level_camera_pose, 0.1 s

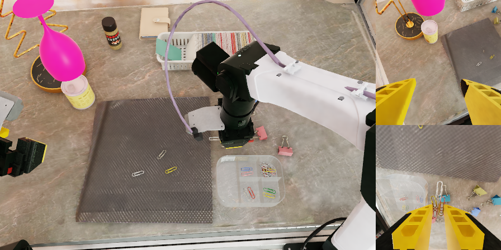R 88 618 286, 1 100 -1, -11 1 99, 18. L -328 537 239, 22 82 53, 93 -1 -37, 79. Camera 703, -1 89 45, 100 1 0
R522654321501600499489501599018 L418634310522582553593499463079

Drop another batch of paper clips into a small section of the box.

R535654322501600500494500600014 L418634310522582553593499463080
